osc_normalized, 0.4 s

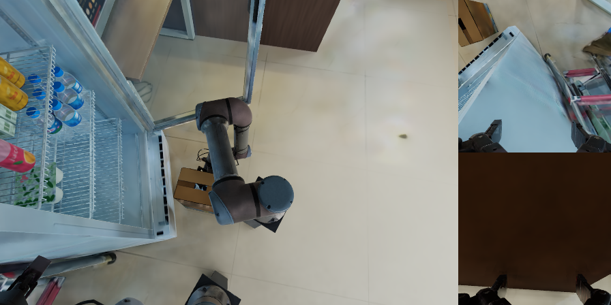R 379 -244 66, -4 71 -70, 92 30 24, 88. L 366 276 1068, 47 2 -88, -1 100 1, 88. Camera 50 -8 1630, 18 -30 -94, -86 -51 0

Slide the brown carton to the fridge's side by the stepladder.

[-0.002, 0.125, -0.013, -0.005, -0.006, 0.087, -1.00, 0.000, 0.000, 0.000, 0.000, 0.000, 0.000, -1.00]
